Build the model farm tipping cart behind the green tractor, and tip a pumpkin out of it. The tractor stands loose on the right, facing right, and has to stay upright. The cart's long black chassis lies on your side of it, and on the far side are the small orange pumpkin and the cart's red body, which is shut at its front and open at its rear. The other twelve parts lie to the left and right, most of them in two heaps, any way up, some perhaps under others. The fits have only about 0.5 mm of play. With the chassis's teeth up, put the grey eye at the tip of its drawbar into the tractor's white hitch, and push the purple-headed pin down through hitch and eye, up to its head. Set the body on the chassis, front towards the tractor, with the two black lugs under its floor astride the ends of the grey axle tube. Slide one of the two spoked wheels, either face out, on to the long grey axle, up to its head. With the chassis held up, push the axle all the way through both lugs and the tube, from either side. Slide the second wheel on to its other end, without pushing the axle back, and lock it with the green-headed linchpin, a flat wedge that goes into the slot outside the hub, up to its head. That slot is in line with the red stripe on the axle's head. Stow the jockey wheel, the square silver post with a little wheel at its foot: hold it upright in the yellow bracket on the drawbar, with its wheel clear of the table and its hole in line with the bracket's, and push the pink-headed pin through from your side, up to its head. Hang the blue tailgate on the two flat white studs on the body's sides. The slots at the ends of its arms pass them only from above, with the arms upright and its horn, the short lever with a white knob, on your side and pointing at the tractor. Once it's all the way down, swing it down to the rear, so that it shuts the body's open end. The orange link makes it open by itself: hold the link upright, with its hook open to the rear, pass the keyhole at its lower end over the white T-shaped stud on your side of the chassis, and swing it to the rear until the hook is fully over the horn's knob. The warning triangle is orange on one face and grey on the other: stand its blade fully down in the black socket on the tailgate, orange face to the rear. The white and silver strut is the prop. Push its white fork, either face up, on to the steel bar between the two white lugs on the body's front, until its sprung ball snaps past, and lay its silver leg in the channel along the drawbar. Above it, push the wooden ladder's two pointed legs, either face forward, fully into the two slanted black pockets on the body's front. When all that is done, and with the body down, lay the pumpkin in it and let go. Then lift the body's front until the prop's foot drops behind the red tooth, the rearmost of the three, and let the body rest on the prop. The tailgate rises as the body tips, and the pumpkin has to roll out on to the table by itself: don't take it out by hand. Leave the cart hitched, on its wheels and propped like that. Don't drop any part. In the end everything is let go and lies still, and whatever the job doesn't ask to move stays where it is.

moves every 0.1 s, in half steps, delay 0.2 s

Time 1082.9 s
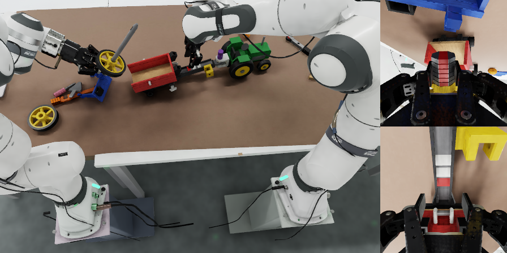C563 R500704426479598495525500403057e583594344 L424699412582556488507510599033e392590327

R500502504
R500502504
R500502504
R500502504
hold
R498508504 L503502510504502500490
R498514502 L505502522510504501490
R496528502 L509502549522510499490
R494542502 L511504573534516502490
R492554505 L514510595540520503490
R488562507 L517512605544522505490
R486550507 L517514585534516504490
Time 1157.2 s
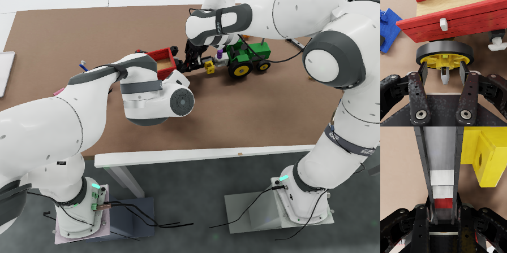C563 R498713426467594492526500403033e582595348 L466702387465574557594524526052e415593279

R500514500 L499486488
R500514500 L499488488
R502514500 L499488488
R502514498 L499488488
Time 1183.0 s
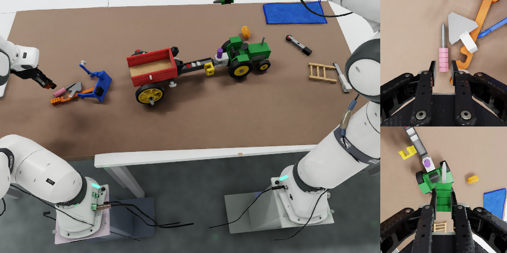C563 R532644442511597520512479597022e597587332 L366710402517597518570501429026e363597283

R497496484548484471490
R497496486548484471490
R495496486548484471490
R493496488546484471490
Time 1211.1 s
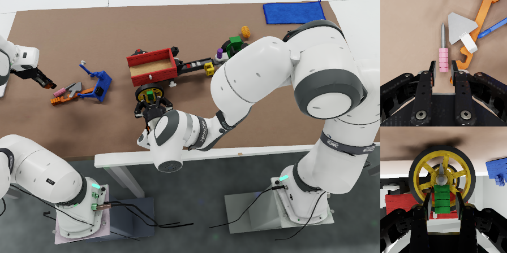C563 R463706389474533591404496473039e565599334 L366710402517597518570501429026e363597283

R506438496
R506428496
R510426499496500500500
R514428499494500500500
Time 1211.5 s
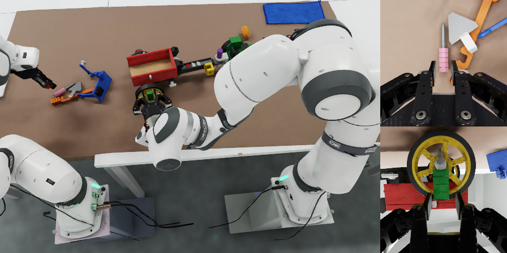C563 R463699389474532591404497474039e568597332 L366710402517597518570501429026e363597283

R522442503482502501506
R528456506472504504506
R535468510462506506506
R539474513455508507500
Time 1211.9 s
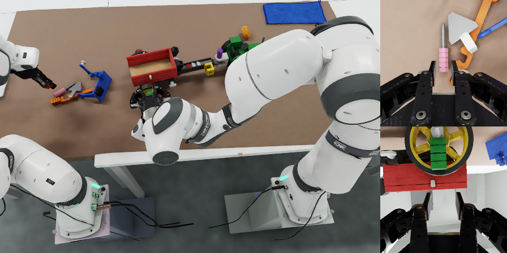C563 R463689388475537590403494476042e575593329 L366710402517597518570501429026e363597283

R543480513453510507500
R545482513451512507500
R545484513453514507500
R545486513454514505500
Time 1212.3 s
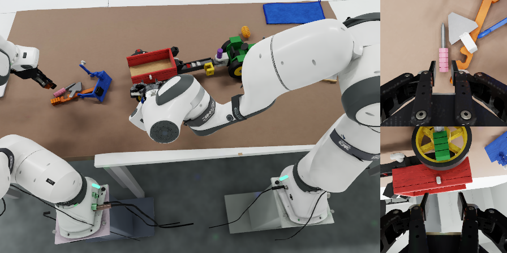C563 R467684390478559578402485484045e584589326 L366710402517597518570501429026e363597283

R545486513454516505500
R543488513454518503500
R541486513454520503500
R537486514454520503500
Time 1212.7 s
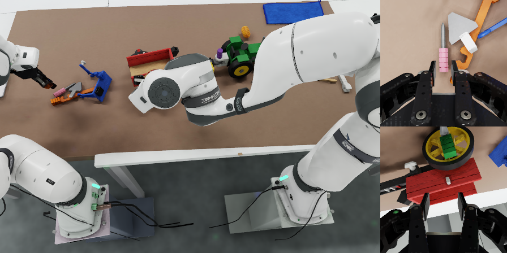C563 R471682391482575564402481496045e589587324 L366710402517597518570501429026e363597283

R535484516456520501500
R537484518456522497500
R537484518456524493500
R535484516454524491500
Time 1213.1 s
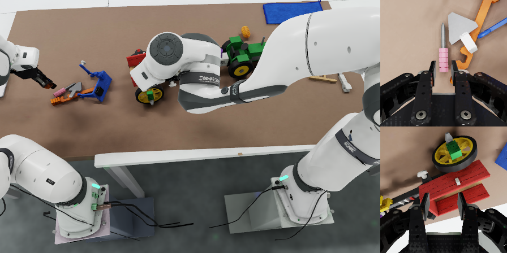C563 R477679391486590542403479513045e592587323 L366710402517597518570501429026e363597283

R533486516454526491500
R531490516453526489500
R533496522455528489500
R536500526457528487500
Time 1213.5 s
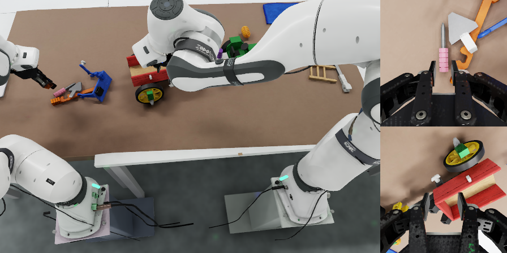C563 R483674392493597521405486529045e592587324 L366710402517597518570501429026e363597283

R552508537467532490500
R567512542474534492500
R566516538482530493500
R576514535488532495500
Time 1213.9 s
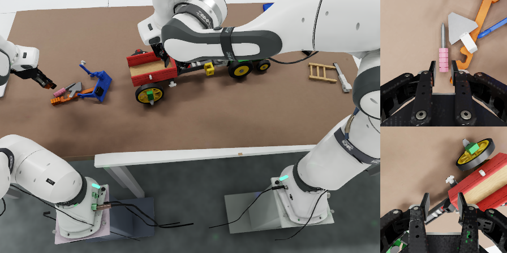C563 R490672395498600505410496544045e592587327 L366710402517597518570501429026e363597283

R584512532492536495500
R592510528496538496500
R585510518496532496500
R582508509498528496500
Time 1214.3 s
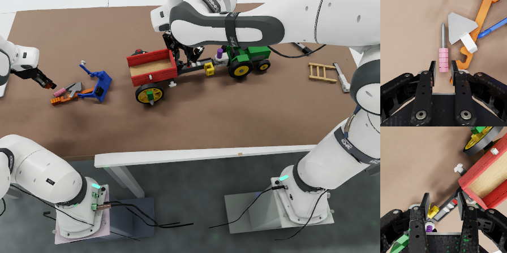C563 R497673401498600501416498554045e593587328 L366710402517597518570501429026e363597283

R574510505498526496500
R568510504498524496500
R562512504498522498500
R554512503498520498500
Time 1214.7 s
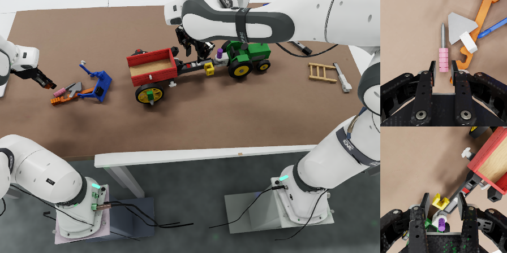C563 R506673405499600501423499563045e596586326 L366710402517597518570501429026e363597283

R548512503498518498500
R542512503498516498500
R538512502498516498500
R538512502498516498500
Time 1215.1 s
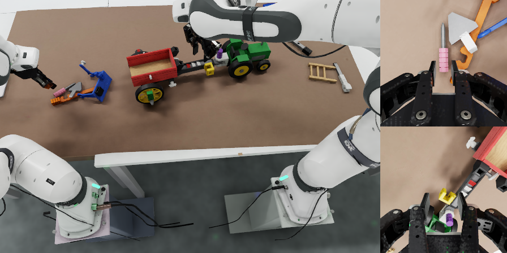C563 R512673406500600501427499568045e598586324 L366710402517597518570501429026e363597283

R538512502498516498500
R534510500498512498500
R528510498498510498500
R524510496498508498500
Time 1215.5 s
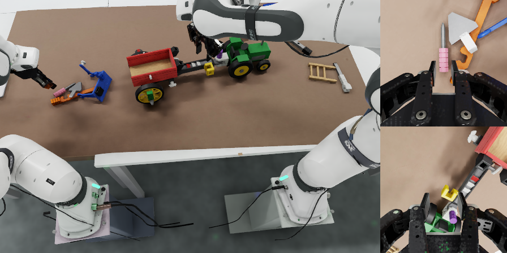C563 R514673407500600501430499571045e599586323 L366710402517597518570501429026e363597283

R520510493498508498500
R520510495498508498500
R520510495498508498500
R518510495498506498500
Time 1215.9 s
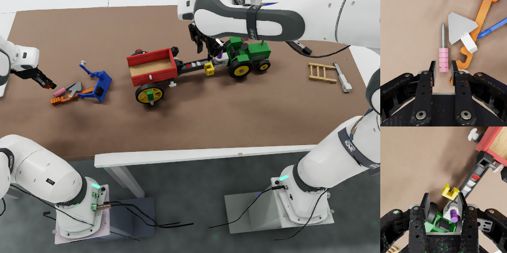C563 R515673407500600501430499571045e599586323 L366710402517597518570501429026e363597283

R514506497
R508502497
hold
hold
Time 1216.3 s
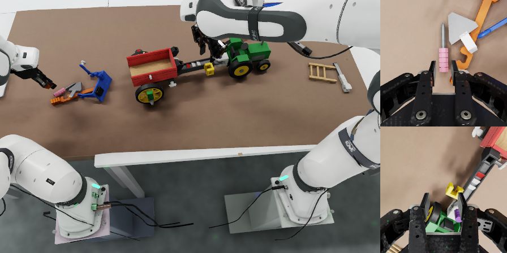C563 R517674407501600500432501573045e600585322 L366710402517597518570501429026e363597283

hold
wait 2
R525500512500510500500
R553500523500520500500
R580500531500530500500
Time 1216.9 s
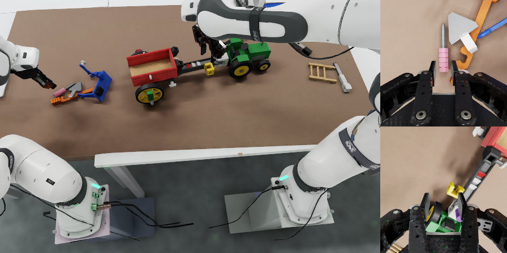C563 R518674407501600500433500574045e601585322 L366710402517597518570501429026e363597283

R569500524500524500500
R573498523500524500500
R573498521500526500500
R583500525502530500500
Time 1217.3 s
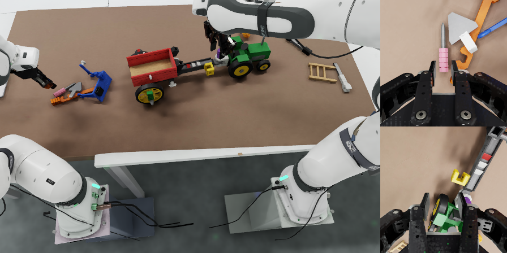C563 R528674412501600499443501582045e603585320 L366710402517597518570501429026e363597283

R565500520502524500500
R569500522502524500500
R573500525502526500500
R582500531502530500500
